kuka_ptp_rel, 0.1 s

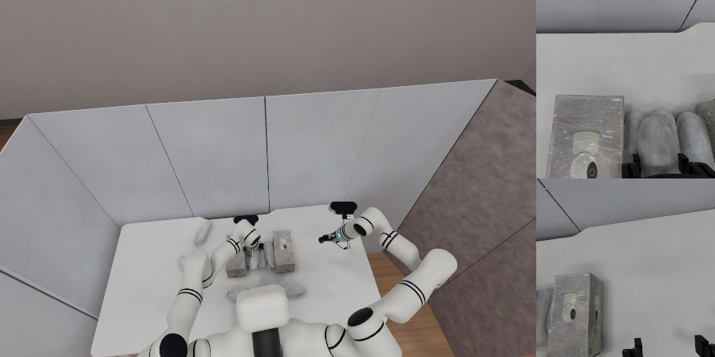R joints 38 56 -119 -94 81 67 39, 401 -281 216, 30 14 -95, 0 -99 -14, 61. L joints -81 -114 129 34 -56 -65 -50, 455 33 86, 26 -1 -97, -1 -100 0, 49. Camera -115 -5 1291, 63 -4 -78, -9 -100 -2

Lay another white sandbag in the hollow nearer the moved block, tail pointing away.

R: PTP_REL {A1 1.45, A2 1.61, A3 -1.33, A4 -0.67, A5 -0.52, A6 0.32, A7 -1.67}
L: PTP_REL {A1 0.24, A2 2.44, A3 -0.32, A4 4.12, A5 -0.17, A6 -2.84, A7 -1.25}
L: GRIP(49.6)
